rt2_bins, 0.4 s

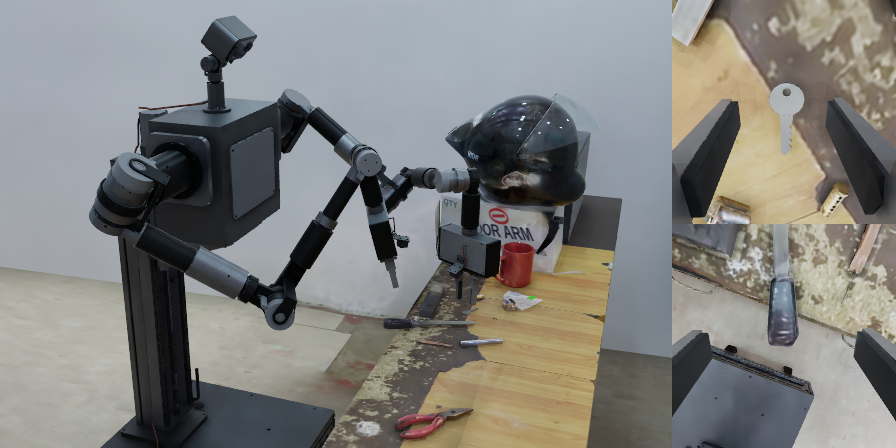R 520 -38 131, 24 10 -97, 37 -93 -1, 61. L 665 89 47, 1 0 -100, -86 51 -1, 38. Base. Camera 984 -1622 857, -33 88 -34, 93 36 0

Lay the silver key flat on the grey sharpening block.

0 128 128 128 128 128 128 68 128 128 125 128 127 128 143 128 128 128
